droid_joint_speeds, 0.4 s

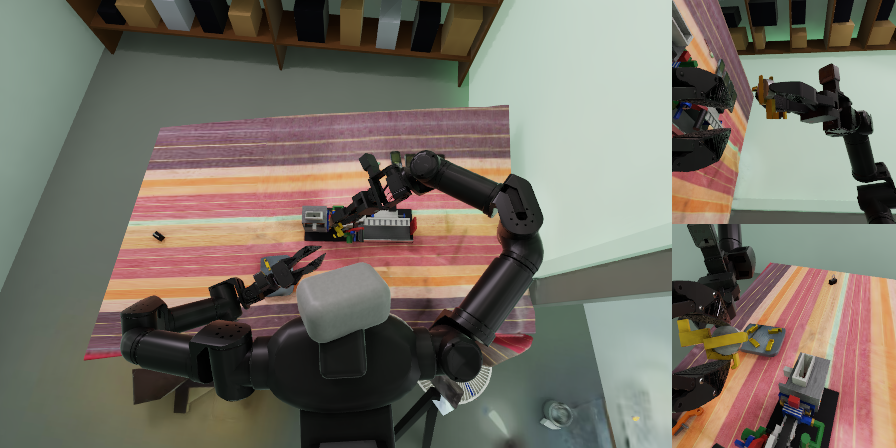R joints 74 -139 -65 -92 -162 53 -14, 378 -4 291, -18 67 -72, 19 -70 -69, 39. L joints -35 72 -97 -115 31 -44 9, 295 53 254, 49 -87 5, -87 -49 -2, 22. Camera 66 0 1286, 30 0 -96, -5 -100 -2

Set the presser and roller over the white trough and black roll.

[0.00, 0.00, 0.00, 0.00, 0.00, 0.00, 0.00, 1.00, 0.11, -0.11, 0.02, 0.20, -0.12, -0.43, 0.11, 0.76]
